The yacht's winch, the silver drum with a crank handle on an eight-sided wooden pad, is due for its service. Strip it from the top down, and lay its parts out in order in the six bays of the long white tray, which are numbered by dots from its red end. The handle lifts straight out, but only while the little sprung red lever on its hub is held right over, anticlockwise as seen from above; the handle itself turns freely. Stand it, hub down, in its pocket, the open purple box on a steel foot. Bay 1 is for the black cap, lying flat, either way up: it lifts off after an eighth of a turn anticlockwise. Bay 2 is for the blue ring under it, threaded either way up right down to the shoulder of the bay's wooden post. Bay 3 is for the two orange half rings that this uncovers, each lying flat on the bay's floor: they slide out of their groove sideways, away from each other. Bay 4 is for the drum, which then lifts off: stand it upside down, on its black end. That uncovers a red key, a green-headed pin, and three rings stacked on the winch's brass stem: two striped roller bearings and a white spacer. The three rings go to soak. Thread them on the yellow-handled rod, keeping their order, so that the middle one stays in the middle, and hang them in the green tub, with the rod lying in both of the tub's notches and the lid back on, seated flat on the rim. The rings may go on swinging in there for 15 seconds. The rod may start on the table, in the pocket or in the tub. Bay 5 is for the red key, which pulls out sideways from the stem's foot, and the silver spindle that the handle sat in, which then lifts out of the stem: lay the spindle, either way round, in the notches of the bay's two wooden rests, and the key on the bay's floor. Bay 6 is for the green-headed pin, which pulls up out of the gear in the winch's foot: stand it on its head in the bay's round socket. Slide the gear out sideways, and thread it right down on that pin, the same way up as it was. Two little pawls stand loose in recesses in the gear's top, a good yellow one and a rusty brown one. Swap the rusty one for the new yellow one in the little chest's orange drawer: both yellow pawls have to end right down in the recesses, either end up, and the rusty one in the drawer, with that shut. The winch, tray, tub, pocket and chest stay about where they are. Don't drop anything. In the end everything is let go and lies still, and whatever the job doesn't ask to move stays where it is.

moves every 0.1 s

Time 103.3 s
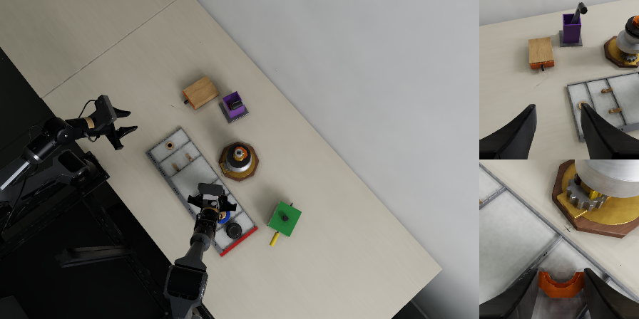C578 R479840294512579560598499482044 L416790343567567533544500410045

R500500500500500500514
R500500500500500500509
hold
hold
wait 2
R501481501500501500500
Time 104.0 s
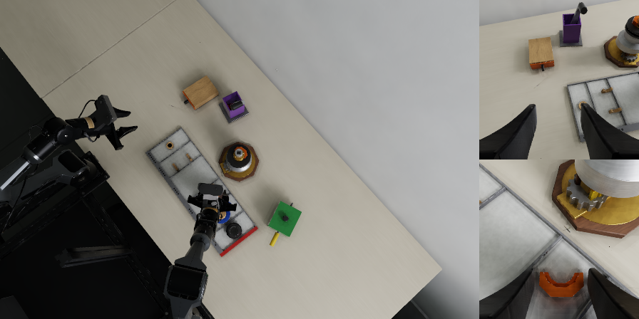C578 R479839294512579560598499482053 L416790343567567533544500410045

R502461502
R507448510500505501500
R513443519501509501500
R517443524500512500500
R521443525499514499500
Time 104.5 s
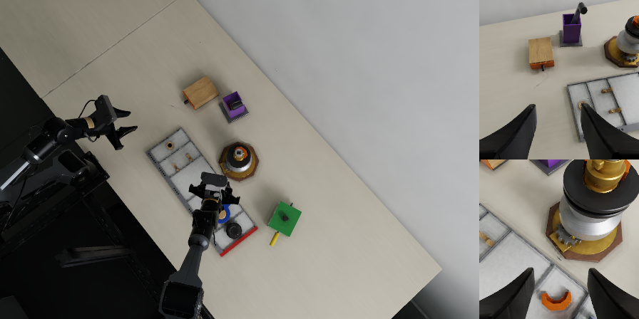C578 R484820301517578560596500472053 L416790343567567533544500410045

R523447527499515499500
R522452528499515500500
R521465527499515500504
R519480524498514500500
R514490518498511500500
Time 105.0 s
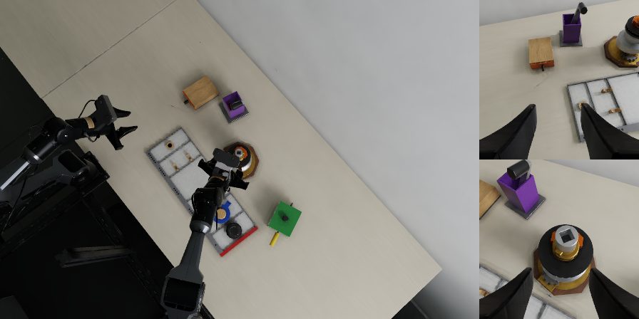C578 R494805313529578555588501453056 L416790343567567533544500410045

R512495515498509500500
R510496514499507500500
R509496513499507499500
R508496511499506499500
R506496508499505499500
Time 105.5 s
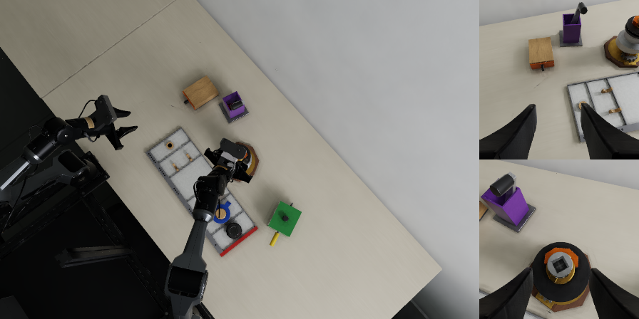C578 R498805319533579552583501445056 L416790343567567533544500410045

R505496507500504499500
R505496507500504499500
R505496507500504499500
R505496507499504499500
R503496504499503499500
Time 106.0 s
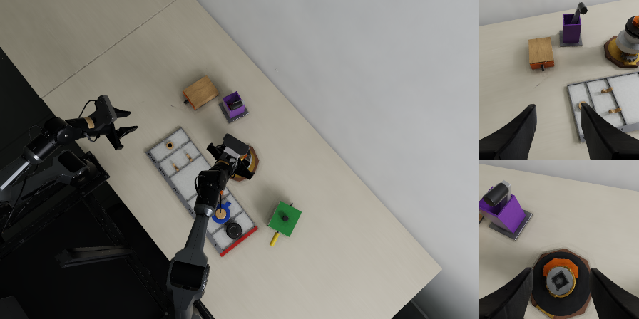C578 R500805321535579550581501441056 L416790343567567533544500410045

R501496502
R500496500
R500495500
R500495501
R500495501
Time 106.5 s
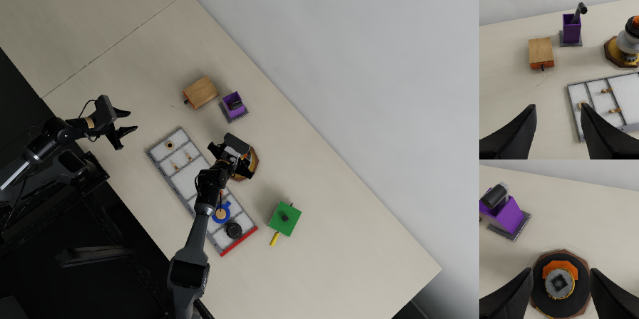C578 R500804322536579550580501440056 L416790343567567533544500410045

R499497500
hold
hold
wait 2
R502507503
R504514506
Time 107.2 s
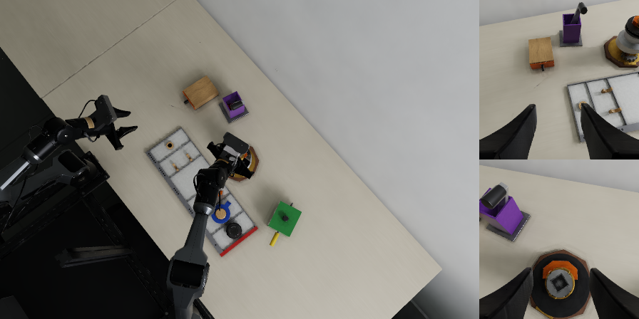C578 R500805322537579549580500440056 L416790343567567533544500410045

R504517507500501500500
R503512507
R503508508
R503505508
R503506509503499500500
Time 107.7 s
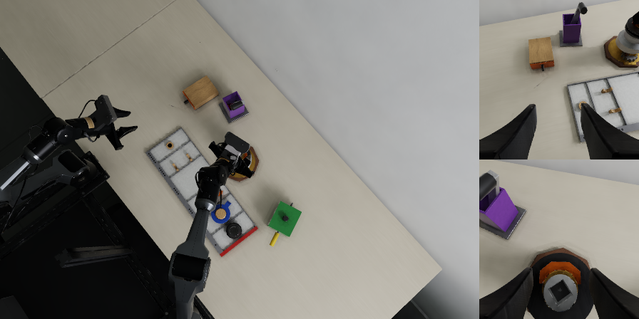C578 R501811323538580547579499439056 L416790343567567533544500410045

R502506508
R503506507
R504506507
R504505507
R504503505
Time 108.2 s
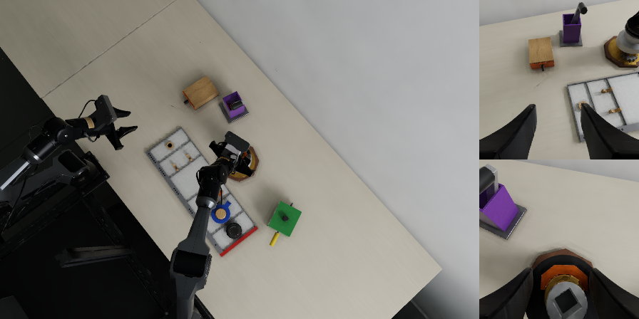C578 R501814325537580547580499440056 L416790343567567533544500410045

R504500504
R504499503
R504498503
R504499503
R504499503
R503499502
